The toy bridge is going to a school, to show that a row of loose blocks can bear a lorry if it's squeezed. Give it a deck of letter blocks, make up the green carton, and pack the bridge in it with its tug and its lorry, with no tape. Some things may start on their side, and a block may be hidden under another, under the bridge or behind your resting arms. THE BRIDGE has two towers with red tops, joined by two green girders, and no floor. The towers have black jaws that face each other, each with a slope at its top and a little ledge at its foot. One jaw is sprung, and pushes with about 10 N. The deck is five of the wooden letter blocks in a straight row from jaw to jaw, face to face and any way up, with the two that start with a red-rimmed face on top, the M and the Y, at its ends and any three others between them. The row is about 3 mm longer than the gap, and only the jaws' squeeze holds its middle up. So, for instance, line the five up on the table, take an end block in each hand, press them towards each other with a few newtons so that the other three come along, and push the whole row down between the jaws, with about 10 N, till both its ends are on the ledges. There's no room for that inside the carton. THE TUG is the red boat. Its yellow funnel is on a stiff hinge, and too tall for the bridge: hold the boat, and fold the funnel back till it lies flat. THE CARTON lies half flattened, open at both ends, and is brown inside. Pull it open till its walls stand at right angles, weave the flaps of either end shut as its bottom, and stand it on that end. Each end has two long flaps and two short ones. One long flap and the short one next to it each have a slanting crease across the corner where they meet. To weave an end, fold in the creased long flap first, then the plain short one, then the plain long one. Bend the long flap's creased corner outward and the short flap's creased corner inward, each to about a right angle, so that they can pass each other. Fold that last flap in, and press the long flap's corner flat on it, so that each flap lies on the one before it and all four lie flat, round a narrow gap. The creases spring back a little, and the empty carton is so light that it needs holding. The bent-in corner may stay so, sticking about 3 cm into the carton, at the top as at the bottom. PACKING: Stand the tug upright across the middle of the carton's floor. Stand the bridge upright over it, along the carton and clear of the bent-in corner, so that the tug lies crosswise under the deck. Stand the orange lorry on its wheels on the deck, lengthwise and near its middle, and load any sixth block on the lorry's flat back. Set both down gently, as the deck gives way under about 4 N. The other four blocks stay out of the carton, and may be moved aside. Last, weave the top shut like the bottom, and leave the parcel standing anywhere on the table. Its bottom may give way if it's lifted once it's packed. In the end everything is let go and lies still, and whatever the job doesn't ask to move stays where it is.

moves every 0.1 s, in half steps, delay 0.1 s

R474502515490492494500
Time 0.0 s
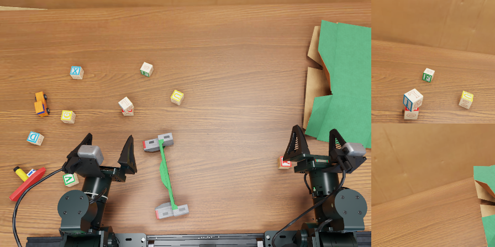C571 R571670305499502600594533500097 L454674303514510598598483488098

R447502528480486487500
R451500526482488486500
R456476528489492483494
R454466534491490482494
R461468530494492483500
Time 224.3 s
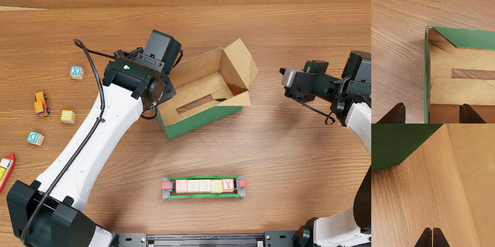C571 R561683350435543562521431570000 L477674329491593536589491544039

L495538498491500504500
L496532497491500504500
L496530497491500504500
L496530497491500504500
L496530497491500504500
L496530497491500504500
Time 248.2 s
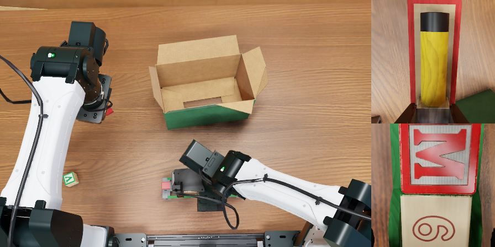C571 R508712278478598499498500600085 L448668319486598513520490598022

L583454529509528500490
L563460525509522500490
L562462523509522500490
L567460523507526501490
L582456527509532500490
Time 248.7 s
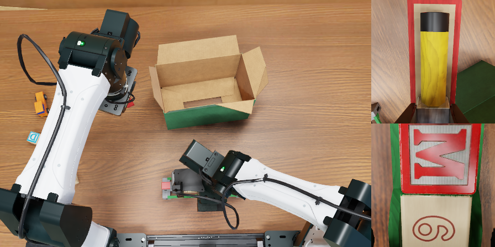C571 R508712278478598499498500600085 L463663323488598516536489593022

L561464521507524501490
L561464519508526503490
L568462520508530503490
L581460525510536502490
L583460524512538501490
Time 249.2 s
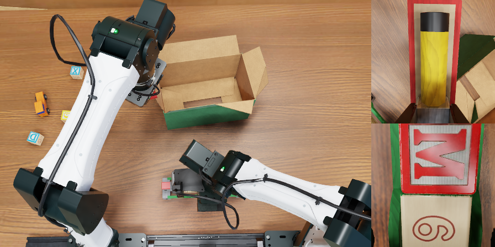C571 R508712278478598499498500600085 L478659327490597520552488584022

L583462524512540501490
L574464520512538501490
L575466521513540500490
L578466522517542498490
L562468519515536499490
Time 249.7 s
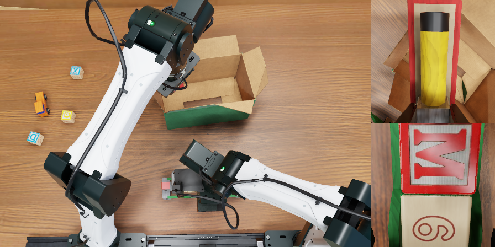C571 R508712278478598499498500600085 L494655332496596527570483569022

L565472515515542499490
L573472518516548501490
L580476519516554501490
L579482517514558502490
L565490515512558505490
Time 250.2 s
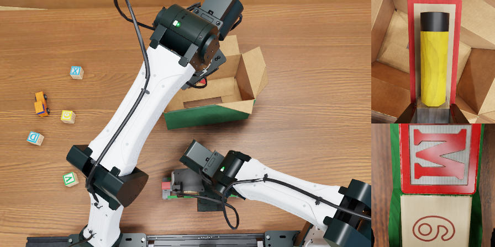C571 R508712278478598499498500600085 L507654335503594534586481547022

L559494511510560506490
L544502508504560507490
L531508505500560509490
L521500501500544504490
L515490499500530500490
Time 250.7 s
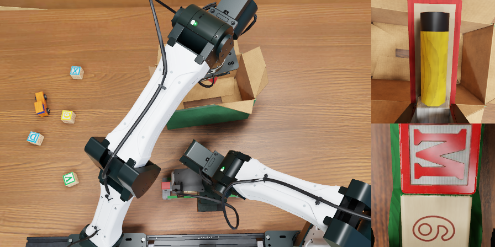C571 R508712278478598499498500600085 L513658337506595532598488517022

L510508497496516502490
L507530496493510504490
L503546496489506505490
L500542496488506503490
L504528498492506502490
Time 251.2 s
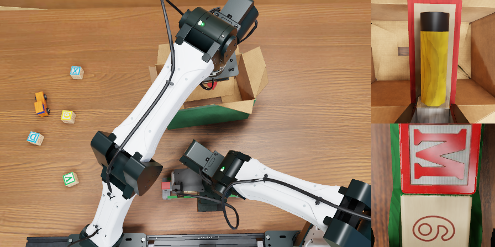C571 R508712278478598499498500600085 L513666337503597526599494513022

L506522499494506501490
L507522501496504500490
L506522499496504500490
L504520500496504500490
L504516500496504500490
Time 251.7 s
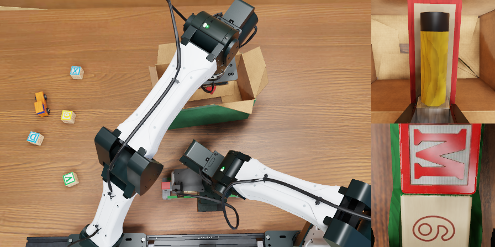C571 R508712278478598499498500600085 L513670337500597523599497512022

L505514502496504500490
L505516502
L504510500
L504502500
L504496500
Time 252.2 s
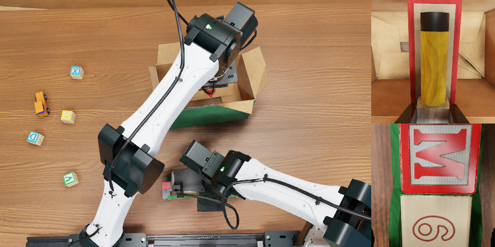C571 R508712278478598499498500600085 L513673337499598521599499512022

L505494502
L505494502
L505494502
L505494502
L505494502
L504494503
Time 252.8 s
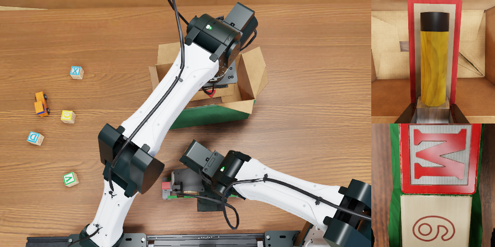C571 R508712278478598499498500600085 L513673336499598520599498511022

L504494503
L502494504
L500494504
L499494503
L499496503
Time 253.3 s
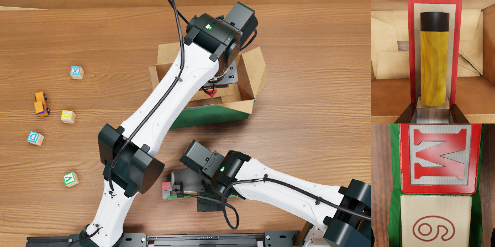C571 R508712278478598499498500600085 L513673337501598521599497510022

hold
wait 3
L490522507495496503490
L480544514491494504490
L482562513493494504490
L488572503495498503490
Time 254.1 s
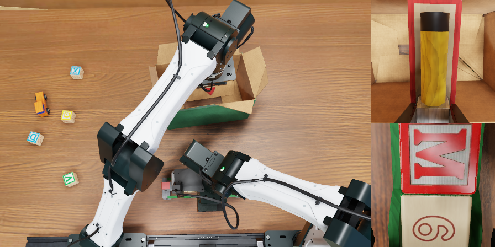C571 R508712278478598499498500600085 L512676340501598521599496513022

L492576484492500506490
L495560480
L494546483
L495542485
L494544487
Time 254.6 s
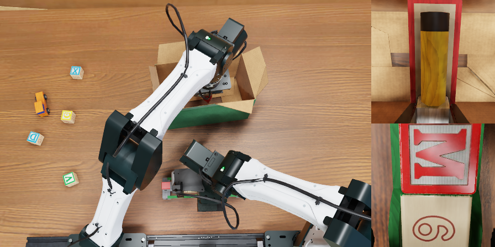C571 R508712278478598499498500600085 L512695341498598517599499514022

L493550490
L491552491
L490550489
L488534488
L487534486
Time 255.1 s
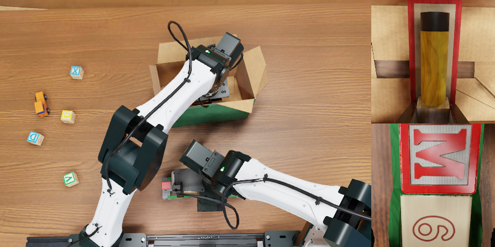C571 R508712278478598499498500600085 L512705341500598519599497514022

L488536488495500504490
L489538486495500504490
L489538486495500504490
L488538484494500505490
L489536481492500506490
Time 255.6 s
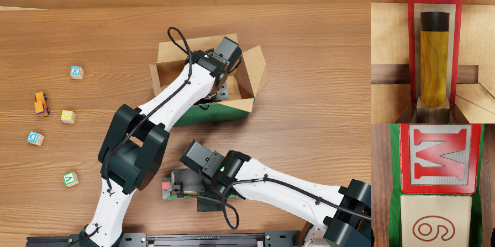C571 R508712278478598499498500600085 L512708342501598521599496514022

L489538478492502506490
L490542476492502506490
L490538476492502506490
L491536478492500506490
L492536479494500505490
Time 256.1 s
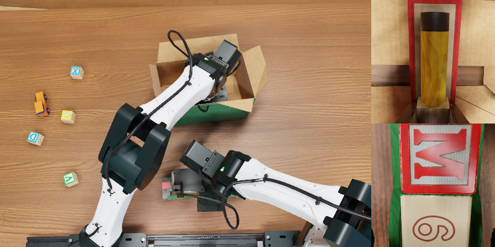C571 R508712278478598499498500600085 L512711341501598520599497513022

L492534479494500505490
L489532478492500506490
L492526479492500506490
L492526479494502505490
L492524479494500505490
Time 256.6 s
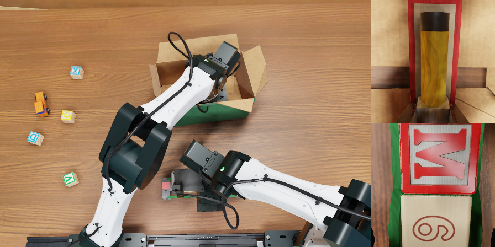C571 R508712278478598499498500600085 L512712341501598520599496513022

L492524479494500505490
L493518486495500504490
L496512491
L496508493
L498504496
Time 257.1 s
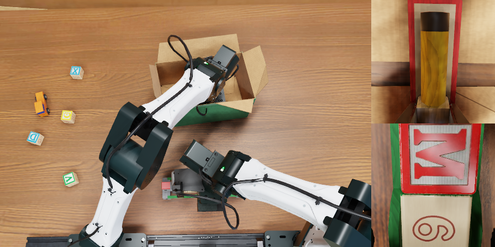C571 R508712278478598499498500600085 L511715339499598518599499513022

hold
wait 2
L498500501501500502519
L500500500501500502519
L500500500500500500515
hold
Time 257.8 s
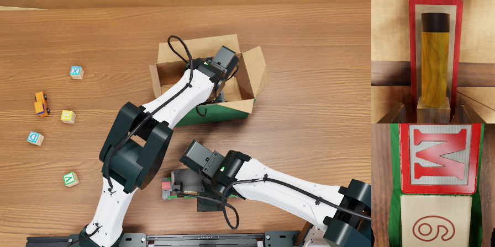C571 R508712278478598499498500600085 L510715339498598518599499514039

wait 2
L510474511505500496500
L517450521510500493500
L510412526512500492500
L506376530514498491500
L507370523514498491500
L511368517514500489500
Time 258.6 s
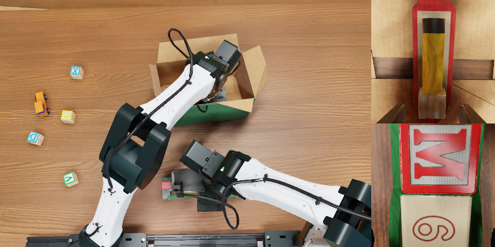C571 R508712278478598499498500600085 L511707340498599517599500514039

L513372509514502489500
L512378503514502489500
L512386503514502491500
L512392501512502492500
L513400505510502493500
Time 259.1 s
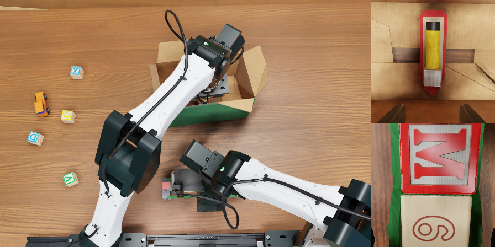C571 R508712278478598499498500600085 L511694339498598518599499513039

L509410505506500495500
L507418505506500495500
L504432503503500496500
L502444499
L501446502505500496500
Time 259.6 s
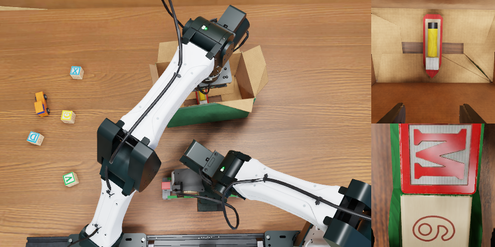C571 R508712278478598499498500600085 L510678338498598518599500513039

L504458505508500494500
L504472505506500495500
L503478501
L501478502
L503478501
L503478501
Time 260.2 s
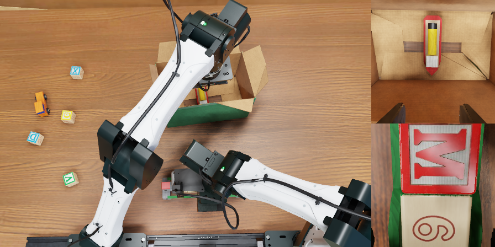C571 R508712278478598499498500600085 L511675339499598519599498513039

L501482502
L500486500
L500490500
L499492498
L499492498
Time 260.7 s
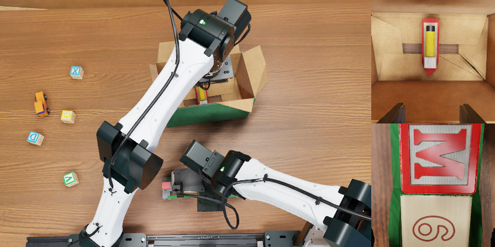C571 R508712278478598499498500600085 L511674339500598520599497513039

L499492498
L499492498
L499492498
L499492498
L499492498
L500494500
L500496500
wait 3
R500500500500500500460 L487474500503498496500
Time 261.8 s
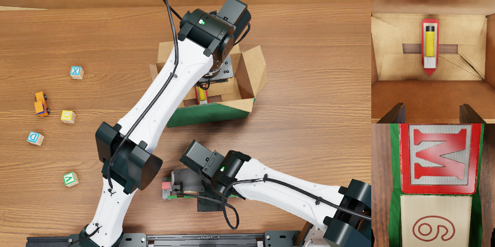C571 R508712278478598499498500600085 L511673339500598521599497513039

R500500500500500500460 L472448498508496494500
R500500500500500500466 L464424500513494489500
R500500500500500500476 L462430503514494491500
R500500500500500500476 L445458502504494498500
R500500500500500500476 L430484498495496503500
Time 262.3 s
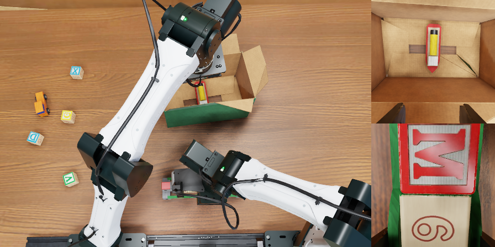C571 R508712278479598499498500600055 L505660338504596527598491516039

L417496498490498507500
L429500497490500507500
L430506494492502506500
L427514496493504504500
L415516499493502504500
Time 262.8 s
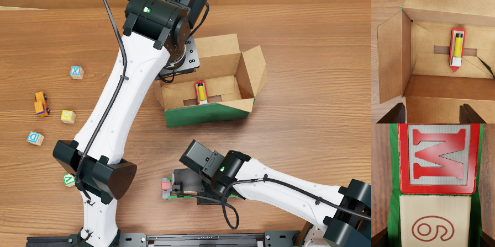C571 R508712278479598499498500600055 L489657337501597523598494520039

L432514502495502503500
L436518502
L431526500496504502500
L417528498
L438522497
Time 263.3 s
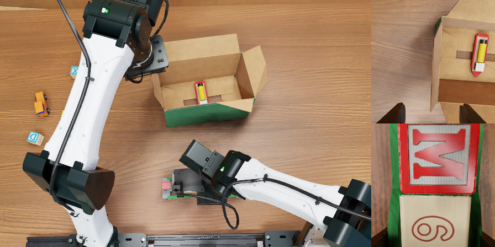C571 R508712278479598499498500600055 L473658337500597524597495523039

R495472503503500505490 L444524499496506502505
R488442508506500508490 L442530499496506502505
R479414512509500514490 L425534497496504502500
R473412518511500519490 L437530498
R477406522513500518490 L438528497496504502500
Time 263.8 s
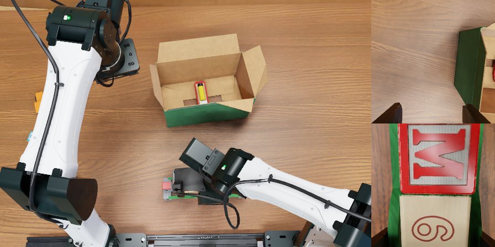C571 R508704278477597500498499600055 L459659336499597525597495524044

R491406518509500514490 L437530498496506502500
R495398518509500514490 L425534497496504500500
R492410520511500514490 L439532498494504501500
R492410524511498514490 L441532498496506500500
R498408528510496511490 L439534498496506500500
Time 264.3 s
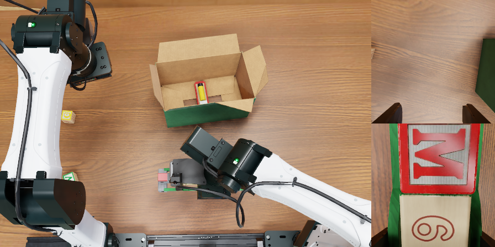C571 R508689280475597503499497600055 L446661336498596526597495524044

R499398534511496513490 L425538497496504500500
R493412528511496514490 L441534498496504500500
R493426530508494512490 L443542497494506501500
R496434533505494506490 L440550500493506499500
R495432545505494506490 L427560500490504498500
